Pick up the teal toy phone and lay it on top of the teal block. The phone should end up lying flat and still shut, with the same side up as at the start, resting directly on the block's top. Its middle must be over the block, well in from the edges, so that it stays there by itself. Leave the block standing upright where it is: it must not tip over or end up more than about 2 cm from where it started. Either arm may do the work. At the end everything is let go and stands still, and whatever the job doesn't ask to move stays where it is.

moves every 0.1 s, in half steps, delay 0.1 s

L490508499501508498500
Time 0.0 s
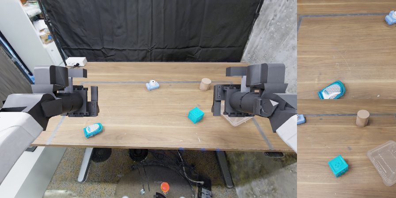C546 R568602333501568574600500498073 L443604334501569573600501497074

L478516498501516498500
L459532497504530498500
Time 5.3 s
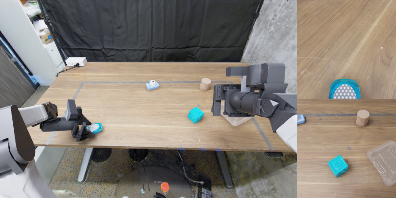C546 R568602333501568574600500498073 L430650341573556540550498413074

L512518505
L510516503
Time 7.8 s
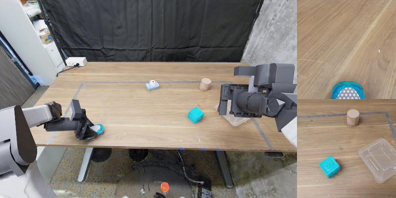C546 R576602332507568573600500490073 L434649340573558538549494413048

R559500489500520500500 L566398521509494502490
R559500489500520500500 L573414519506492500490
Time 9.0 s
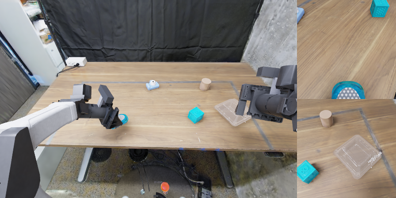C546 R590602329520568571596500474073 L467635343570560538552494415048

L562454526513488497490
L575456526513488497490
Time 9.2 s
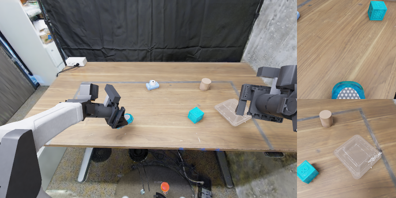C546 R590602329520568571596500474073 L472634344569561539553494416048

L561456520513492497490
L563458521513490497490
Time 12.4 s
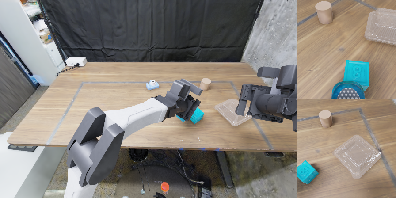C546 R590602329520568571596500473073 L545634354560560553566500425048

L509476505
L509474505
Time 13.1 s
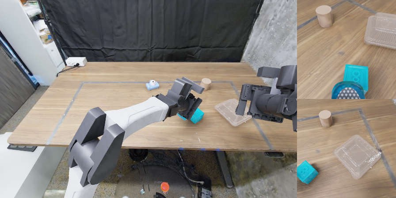C546 R590602329520568571596500473073 L546632354560559554566500425048

L503496500
hold
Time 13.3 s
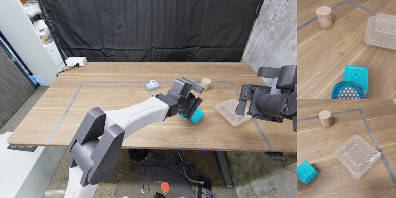C546 R590602329520568571596500473073 L546631354561559554566500425048

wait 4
L521498510
L542496522
L564502533
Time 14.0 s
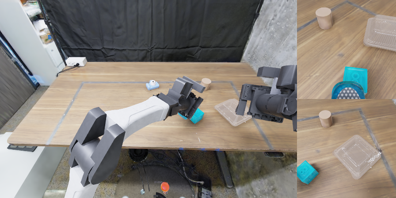C546 R590602329520568571596500473073 L548630355561558554566500425048

L566518530
L554532522493500505490
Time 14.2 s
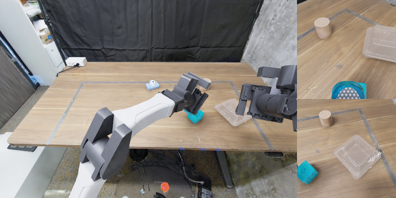C546 R590602329520568571596500473073 L555627359563555555566500425048

L537540515491498508490
L516550509492498509490
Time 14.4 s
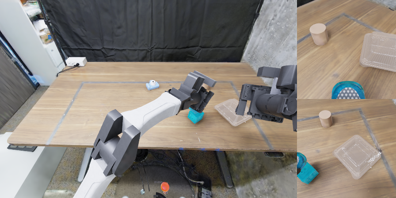C546 R590602329520568571596500473073 L561628362563554555565500424048

L502552501494498508490
L496552499494498508490
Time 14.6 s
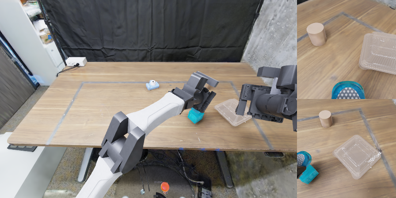C546 R590602329520568571596500473073 L563630363563555555566500425048

L497548500495498506490
L500550500496498505490
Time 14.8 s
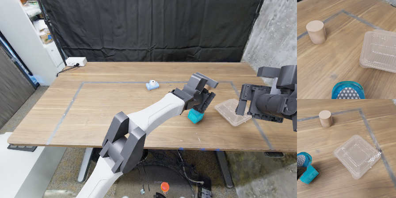C546 R590602329520568571596500473073 L563631363562556555566500425048

L500544500
L500540500
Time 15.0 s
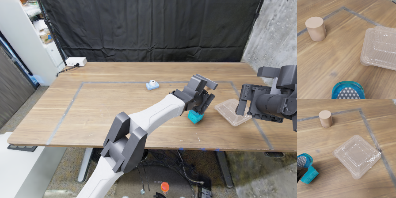C546 R590602329520568571596500473073 L563634363561557554566500425048

L500538500
L500544500
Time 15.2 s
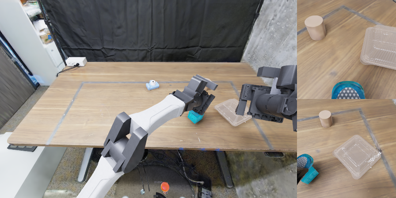C546 R590602329520568571596500473073 L563635363561558554566500425048

L498540499
L500534500
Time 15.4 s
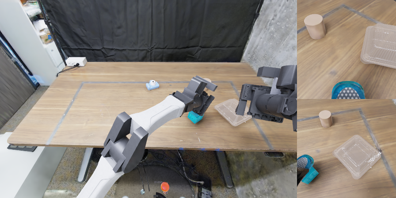C546 R590602329520568571596500473073 L563636363561558554566500425048

L500528500
L499524502
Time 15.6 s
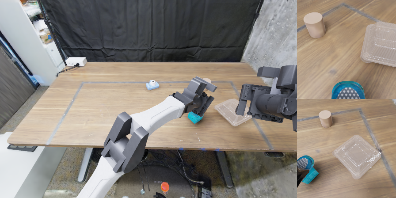C546 R590602329520568571596500473073 L563637363561558554566500425048

L500526500
L498526499
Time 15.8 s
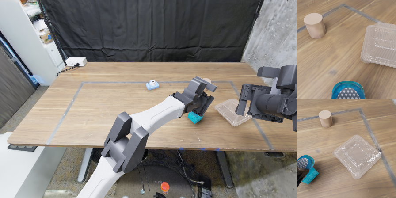C546 R590602329520568571596500473073 L563637363561557554566500425048

L497524500
L498518499
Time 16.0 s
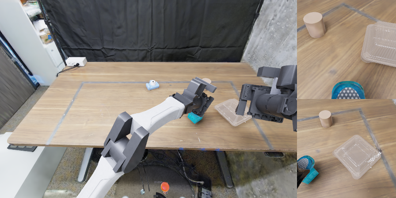C546 R590602329520568571596500473073 L563638363561558554566500425048

L500510500
L500504500
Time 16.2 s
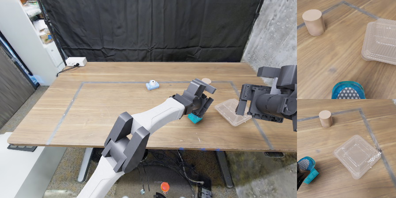C546 R590602329520568571596500473073 L563640363561558554566500425048

hold
hold
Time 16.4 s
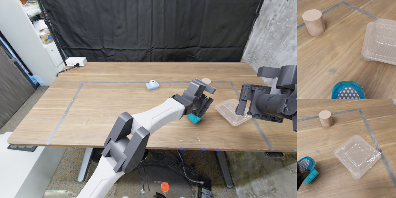C546 R590602329520568571596500473073 L563640363561558554566500425048

L498502499499500502527
L498502499499500502527
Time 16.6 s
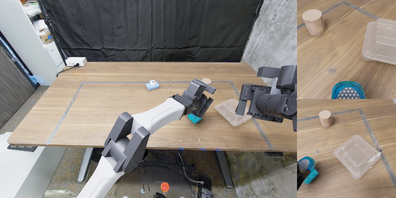C546 R590602329520568571596500473073 L563640363561558554566500425049

L498502499499500502526
L497502500499500502507
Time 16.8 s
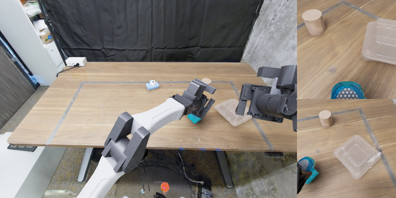C546 R590602329520568571596500473073 L563640363561558554567500425072

hold
hold
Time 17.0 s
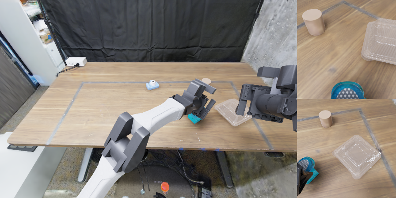C546 R590602329520568571596500473073 L563640363561558554567500425075

hold
L498476499
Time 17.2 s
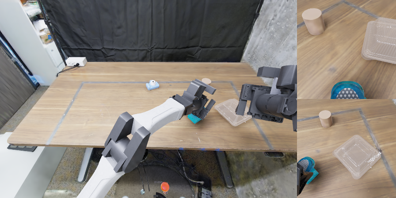C546 R590602329520568571596500473073 L563640363561558554567500425075

L498452499
L486414488
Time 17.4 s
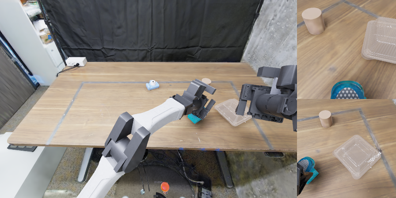C546 R590602329520568571596500473073 L563640363560559554567500425075

L474386478
L451392456
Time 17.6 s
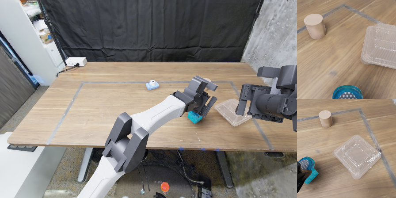C546 R590602329520568571596500473073 L563636363560559554567500425075

L435380443
L448388456505500494500
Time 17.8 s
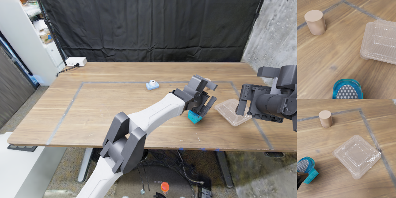C546 R590602329520568571596500473073 L559633359559562552567500425075

L471408478508500491500
L488440495506500492500
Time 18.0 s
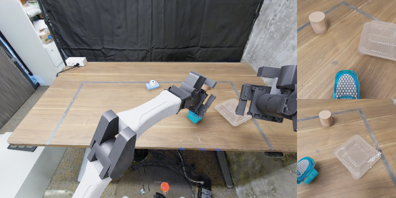C546 R590602329520568571596500473073 L556625356559561553567500425075

L491474498
L491482495
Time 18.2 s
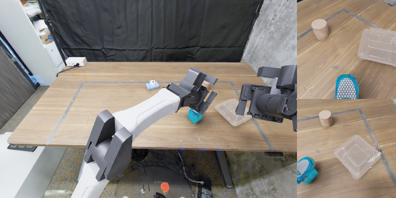C546 R590602329520568571596500473073 L556622356560559554567500425075

L491482495
L493482496
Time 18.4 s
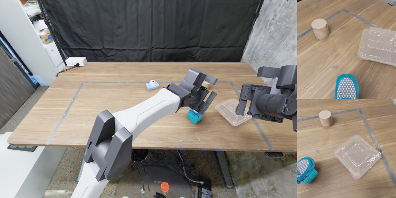C546 R590602329520568571596500473073 L556623356560560553567500425075

L495476496
L497470497
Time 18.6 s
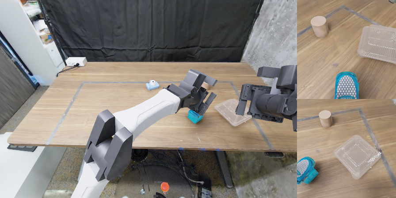C546 R590602329520568571596500473073 L555624355560560553567500425075

L497474497
L498484499
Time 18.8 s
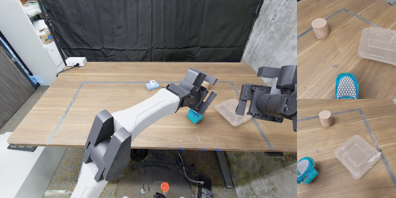C546 R590602329520568571596500473073 L555621355560559554567500425075

hold
L500512500
